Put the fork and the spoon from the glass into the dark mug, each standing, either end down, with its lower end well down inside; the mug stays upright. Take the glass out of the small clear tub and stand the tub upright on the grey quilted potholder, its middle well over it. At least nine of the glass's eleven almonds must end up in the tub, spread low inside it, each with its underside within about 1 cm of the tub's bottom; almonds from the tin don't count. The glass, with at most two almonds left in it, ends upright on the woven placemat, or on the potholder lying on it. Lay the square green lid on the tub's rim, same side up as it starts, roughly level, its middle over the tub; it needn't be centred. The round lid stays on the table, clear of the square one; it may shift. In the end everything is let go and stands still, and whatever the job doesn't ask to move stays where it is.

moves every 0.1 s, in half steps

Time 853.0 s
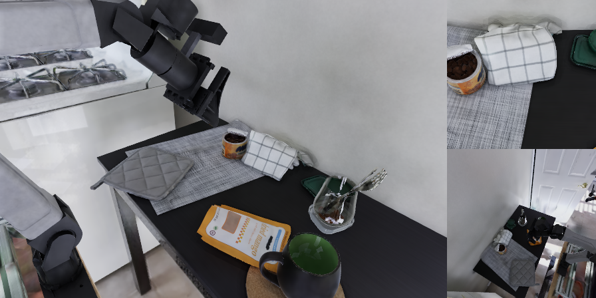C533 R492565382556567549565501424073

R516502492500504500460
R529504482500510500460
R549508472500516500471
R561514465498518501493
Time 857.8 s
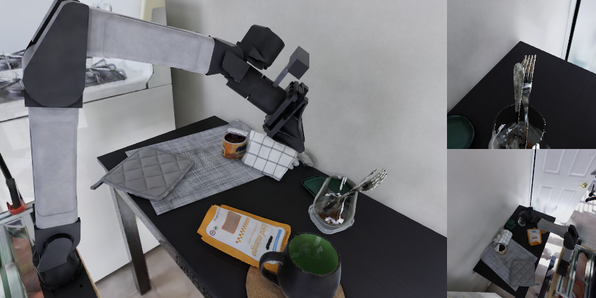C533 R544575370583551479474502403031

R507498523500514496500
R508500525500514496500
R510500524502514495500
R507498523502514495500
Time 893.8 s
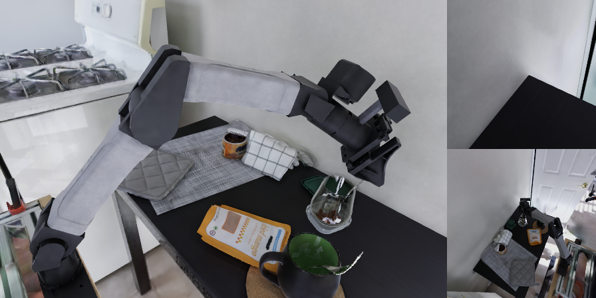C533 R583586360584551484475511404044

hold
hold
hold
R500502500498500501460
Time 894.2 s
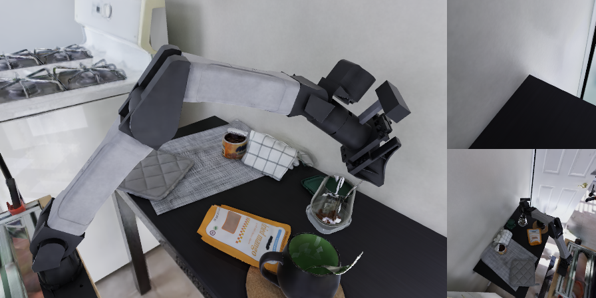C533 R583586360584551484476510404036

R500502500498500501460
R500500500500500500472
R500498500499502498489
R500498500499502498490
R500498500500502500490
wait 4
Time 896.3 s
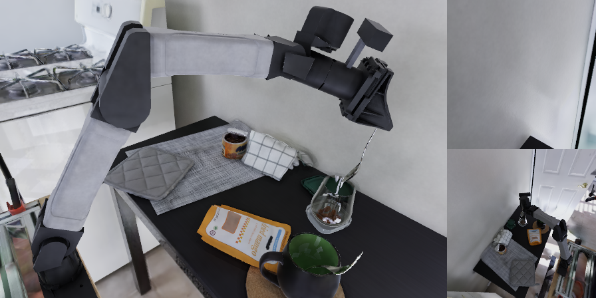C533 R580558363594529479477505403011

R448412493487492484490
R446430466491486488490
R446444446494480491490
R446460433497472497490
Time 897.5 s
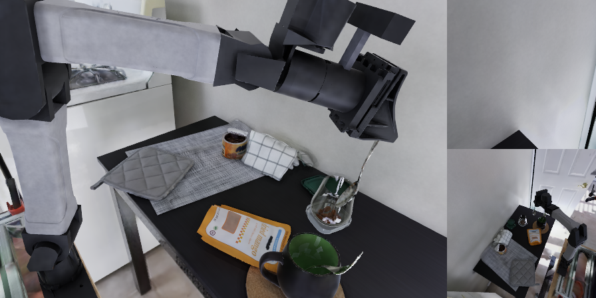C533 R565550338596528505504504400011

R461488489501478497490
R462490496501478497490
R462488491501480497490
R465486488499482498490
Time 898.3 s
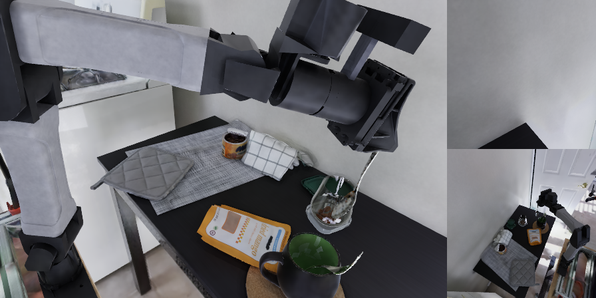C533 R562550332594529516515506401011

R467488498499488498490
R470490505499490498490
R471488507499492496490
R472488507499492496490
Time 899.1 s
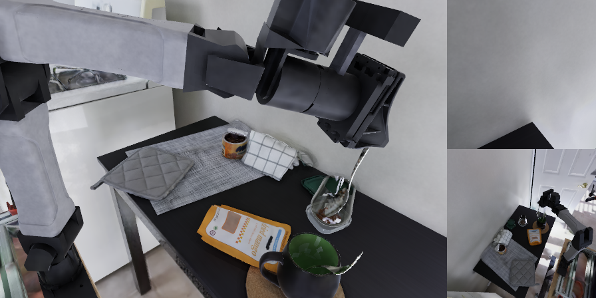C533 R558548333594528520520506402011

R500504500
hold
hold
hold
R503502497
R502502499
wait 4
R496510489
R489516478
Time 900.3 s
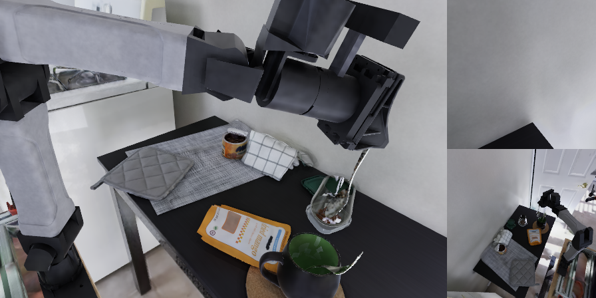C533 R558549332594528520520506402011

R477528464
R469524459
R467524466
R471528475498496494490
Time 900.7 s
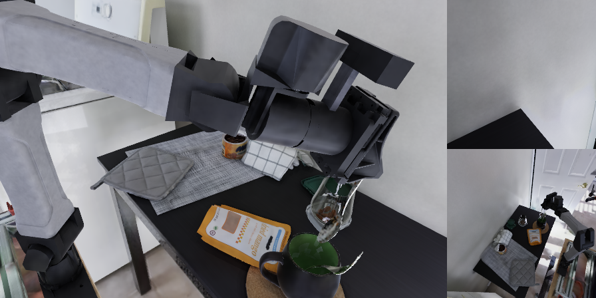C533 R554556324594528519517506402011

R475544491
R478560500
R482568509
R485564512
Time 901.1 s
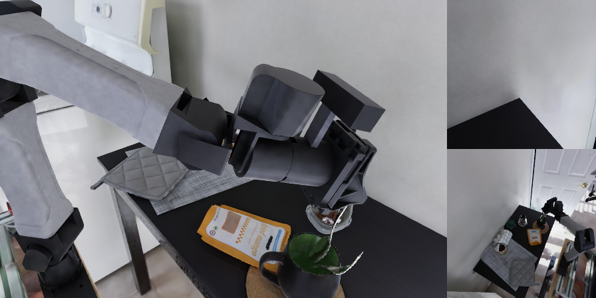C533 R551567323594527520519506402011

R489540511
R494534511
R497532510
R497538508
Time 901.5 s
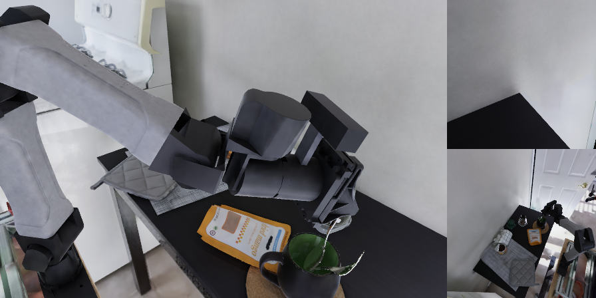C533 R550572323595526520519505402011

R497538508
R498538507
R500536506
R500538506500498506490
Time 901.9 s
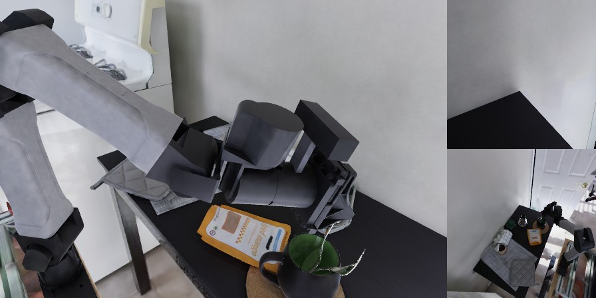C533 R549575324595525520519505402011

R502542506500498506490
R502542506500498506490
R503544507500498506490
R501538508500498506490
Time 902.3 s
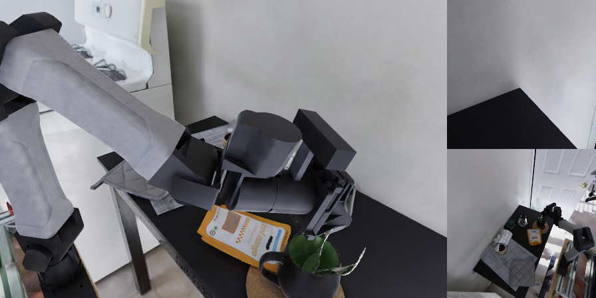C533 R550578324595525520519505402011

R500530506500498506490
R500524506500498506490
R502520506
R503520507
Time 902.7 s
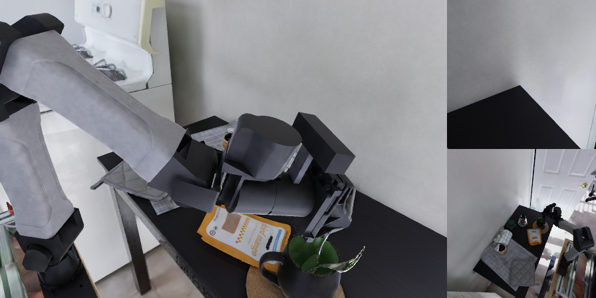C533 R549579324595525520519505402011

R503520507
R502516506
R502508506
R500502506
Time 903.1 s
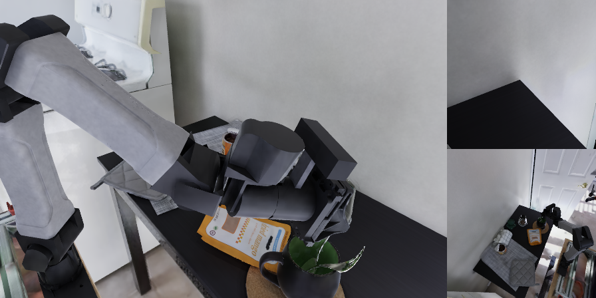C533 R550581324594527520519506402011

R500500506
R500500504
R500500504
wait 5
R502498499500502500532
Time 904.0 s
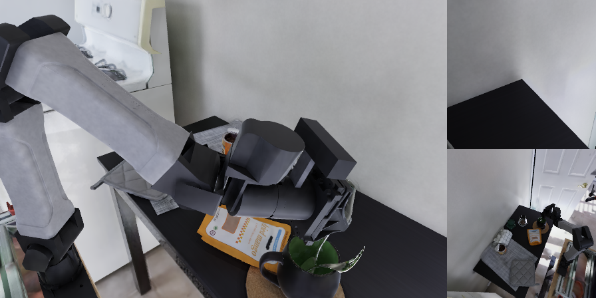C533 R550581324594527521520506402013

R502498499500502500532
R502498499500502500527
R501498497500502500505
R501498497
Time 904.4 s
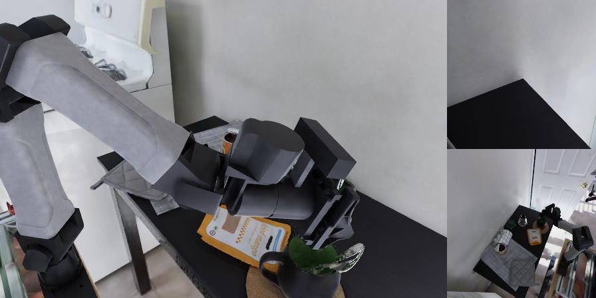C533 R549582325594527521520506402042

R501498497
R501498497
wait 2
R488484492
R476472488
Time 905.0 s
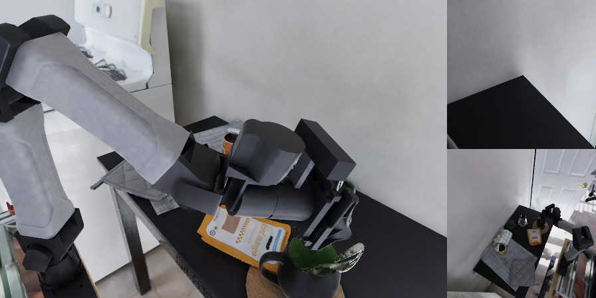C533 R549583325593530521520507402042

R466448496
R462422506498500490500
R468416523497500486500
R477428535497502488500
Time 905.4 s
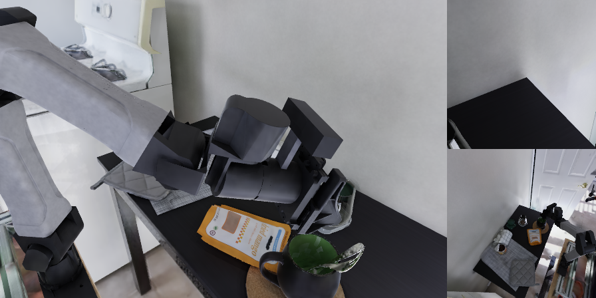C533 R544575327593529521520506402042

R487452555497502493532
R496462560499504492532
R502472559499506492519
R505480556500508489500
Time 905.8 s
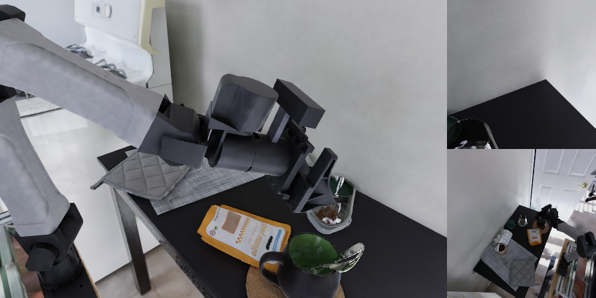C533 R542574338593530523523504403075

R505496552500508489500
R504518548501510491500
R499554541500510500500
R498582537498510507500
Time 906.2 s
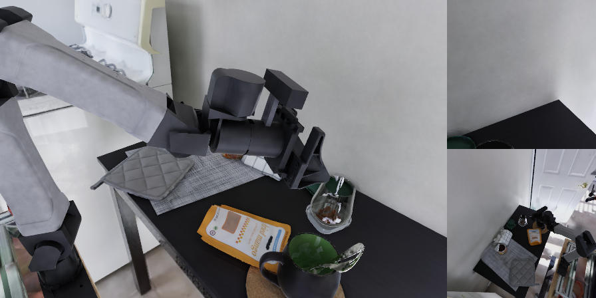C533 R544573350595522522523501403075

R495590532498508507500
R496584529500508504500
R495578526500508504500
R495572519500506504500
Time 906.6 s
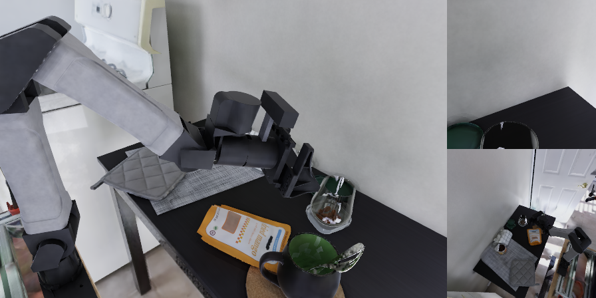C533 R545584357595523521521500402075

R492562514500506504500
R493546503500506504500
R493538503
R495534504
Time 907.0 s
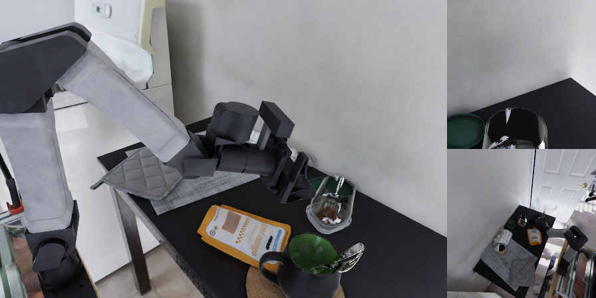C533 R545590359595523519520499402075

R493536505
R491538504
R491534504
R493532503
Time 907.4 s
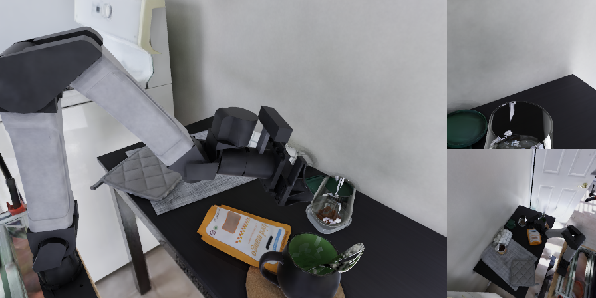C533 R545593361595523519519499402075

R491532506
R490532502
R491526499
R492518497
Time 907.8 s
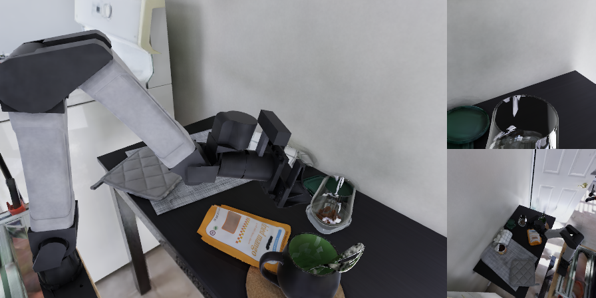C533 R545595362595524518519499402075

R492514497
R492514497
R492514497
R493512498
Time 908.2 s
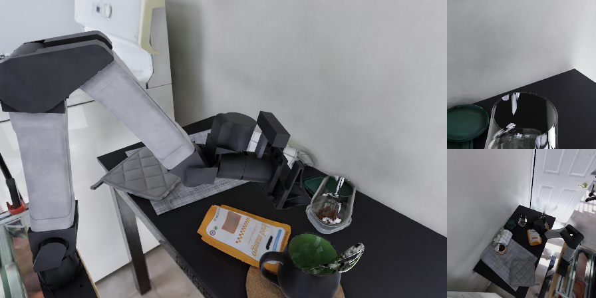C533 R544596361595524518519500402075

R496508500
hold
hold
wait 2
R514502499500500494500
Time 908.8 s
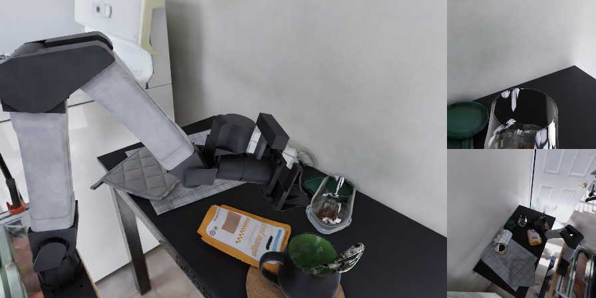C533 R544597362596523518519500402075

R530504499501502491500
R545510499502502488500
R559504503502502484500
R573488506503500480500
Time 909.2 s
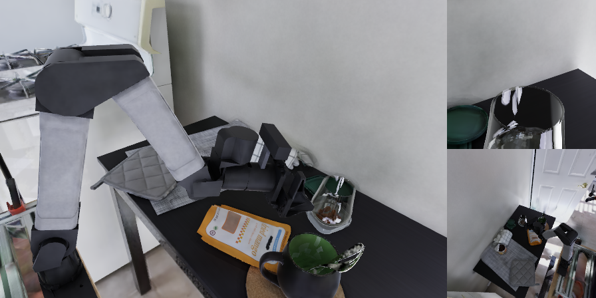C533 R549602363596519518519501402075

R581476509502500478500
R579470505501500480500
R573470499500502483500
R554470496499500487500
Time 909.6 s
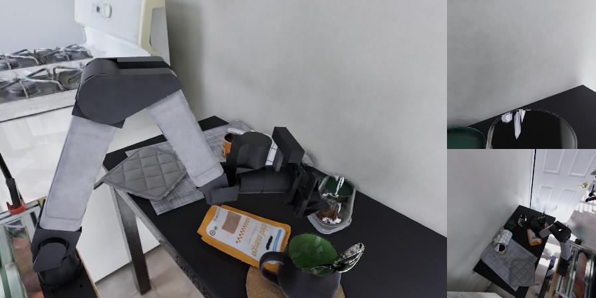C533 R558603366598513518518501402075

R550468495498500490500
R550468495498500490500
R550470495499500492500
R538476494498500494500
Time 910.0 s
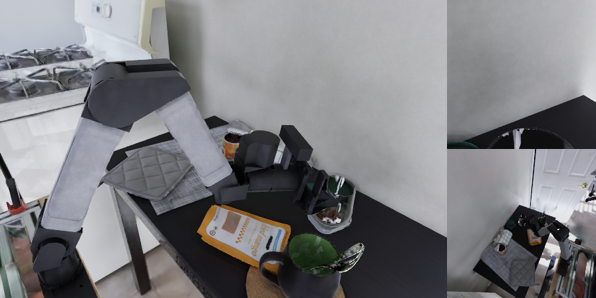C533 R562602366598510518518501402075

R534478493
R536478494498498494500
R539478495498498494500
R539480495
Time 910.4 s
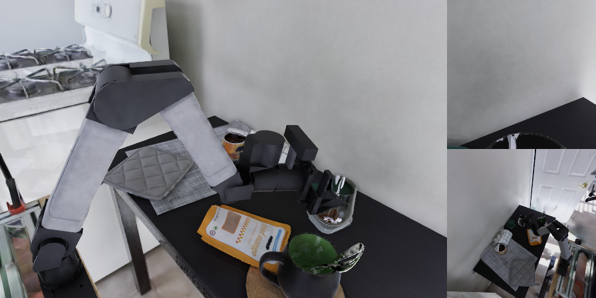C533 R564602366598510517517501402075

R535478497
R531480496
R526480494
R523480493
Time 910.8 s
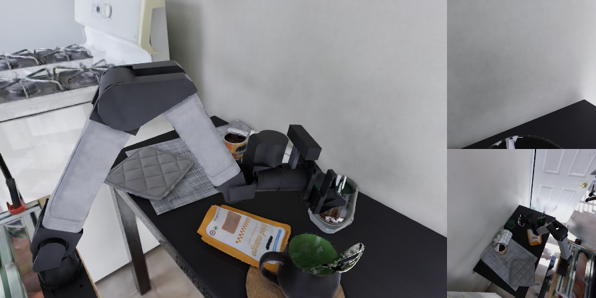C533 R566602367598510517517501402075

R521480494
R521480494
R521480494
R519480495
R513484495
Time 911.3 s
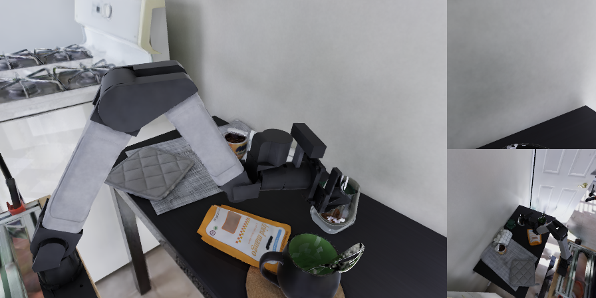C533 R568600367598509519519501402075

R507492495
hold
hold
hold
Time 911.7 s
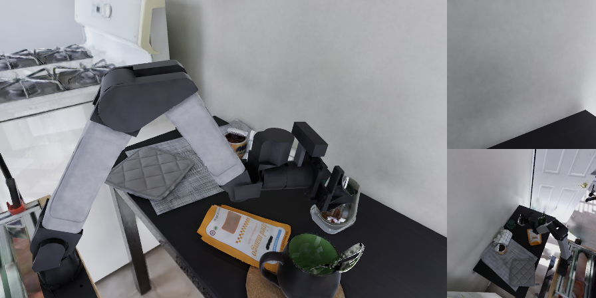C533 R569599366598508519519500402075

R501502497500502500460
R501500497500502500460
R500502496500502500460
R501500497500502500460
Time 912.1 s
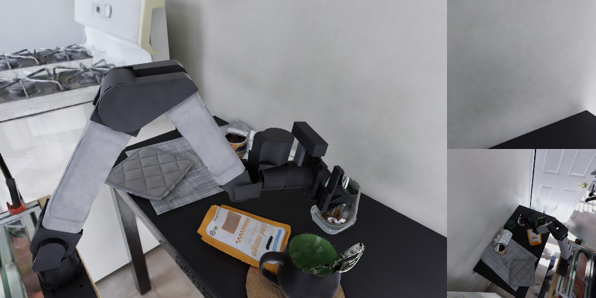C533 R569599367598508519519500402070

R501500497500502500460
R501494497
R501488497
R501472497
R501458497
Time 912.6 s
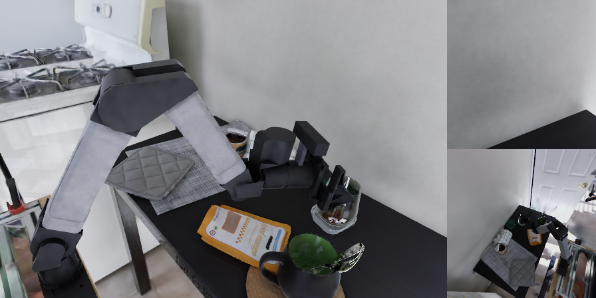C533 R569599367598510519519500402070

R499434498
R499410496
R499382498503502492490
R502354499505500485490
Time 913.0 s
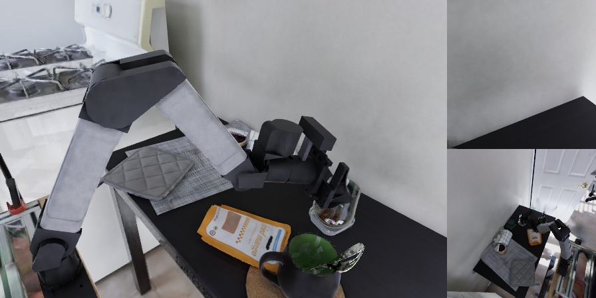C533 R568598366596520518519498402070

R506356504507500480490
R507364508509500475490
R505390507508500477490
R500414506506500483490
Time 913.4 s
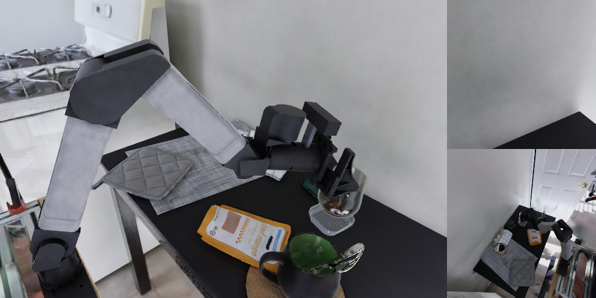C533 R569591365597517518518499402070

R500422506506500483490
R500420506506498483490
R500424506506498483490
R500436506505498485490
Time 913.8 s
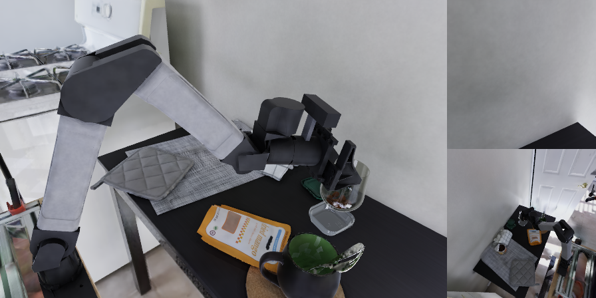C533 R569584365598512518518499402070

R501462508503498490490
R500490506
R500508504
R499512503
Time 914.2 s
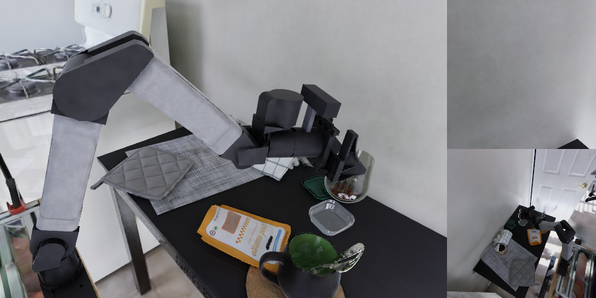C533 R570579365598508518518500402070

R499510503
R498512501
R498510501
R498510501
R498510501
R498510501
R500510500
R499510498493498505490
R499508498485494506490
R499508498471490509490
R502496499461484509490
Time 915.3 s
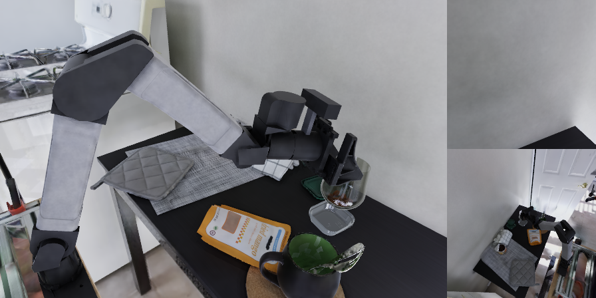C533 R568584365597517519521492403070

R504480500455482507490
R508468499454480503490
R508466499451478502490
R506468500451476500490
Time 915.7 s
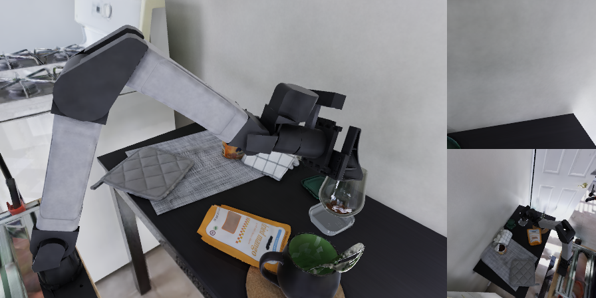C533 R568586365592531523532471410070

R506474500451476500490
R505480502449476503490
R507486502449478503490
R510492498448478503490
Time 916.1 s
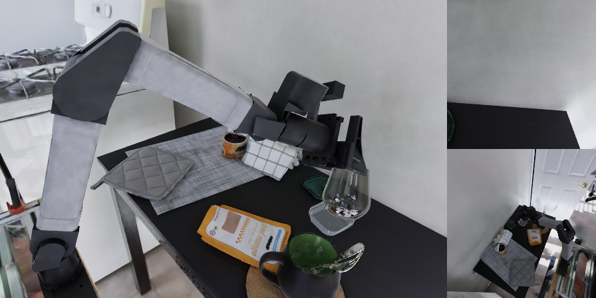C533 R568584363588541524543452423070

R510506503446478506490
R509522505445476509490
R507540506444478511490
R505550502443478514490
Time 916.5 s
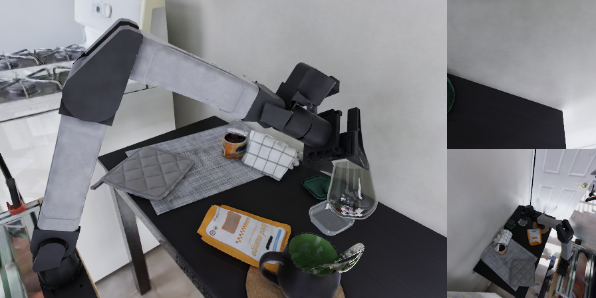C533 R568585364583551523554438443070

R507552497442480512490
R509548496442480510490
R509546496440482511490
R507546497440482511490
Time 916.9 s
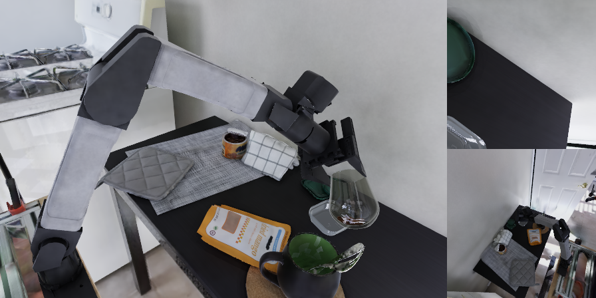C533 R568592363577562517564431466070

R507546495440482511490
R506548493441482513490
R507548491441482513490
R507548491438482512490
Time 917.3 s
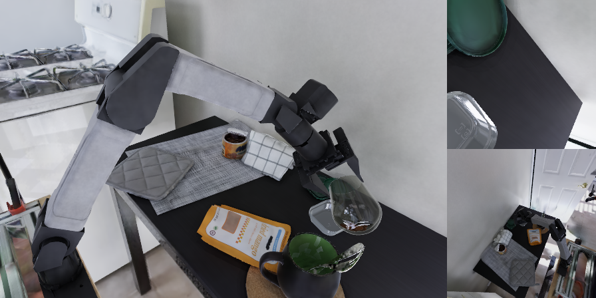C533 R569598363571570508570429491070

R504544494438482512490
R500542496438482512490
R499536498439482513490
R497528497437482514490
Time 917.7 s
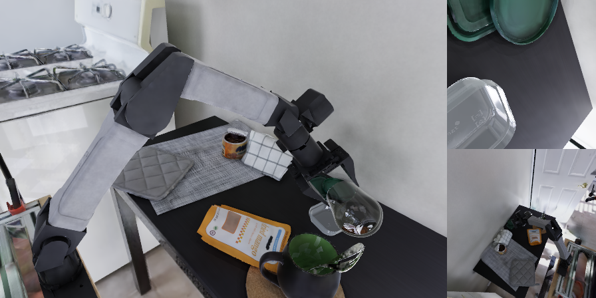C533 R568603364566575496574435517070

R499522496438482512490
R499518496440484511490
R498516494444486511490
R498516494450488509490
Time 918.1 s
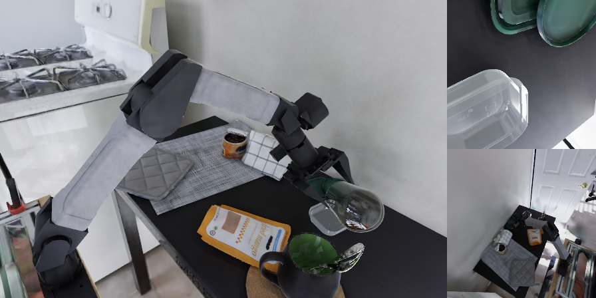C533 R568604365563576485575446538070

R498516494454490508490
R497516493456490509490
R495516493456492509490
R496514495459492510490
